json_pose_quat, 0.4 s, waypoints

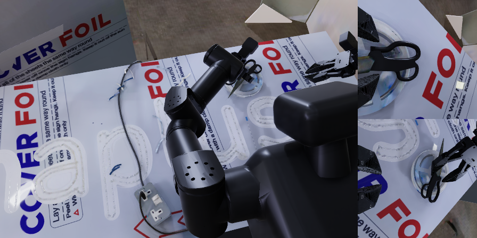R 425 -360 135, 35 51 -79, 83 -56 1, 19. L 555 -155 29, 32 -51 -80, -85 -53 0, 58. Camera -60 288 1009, 42 -10 -90, -23 -97 0
{"right": {"position": [0.425, -0.360, 0.135], "rotation": [0.151, -0.834, -0.446, -0.289], "gripper": 0.019}, "left": {"position": [0.555, -0.155, 0.029], "rotation": [0.154, 0.829, -0.459, 0.280], "gripper": 0.058}}

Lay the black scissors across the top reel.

{"right": {"rotation": [0.151, -0.834, -0.445, -0.289], "gripper": 0.020}, "left": {"position": [0.550, -0.147, 0.074], "rotation": [0.156, 0.827, -0.460, 0.282]}}
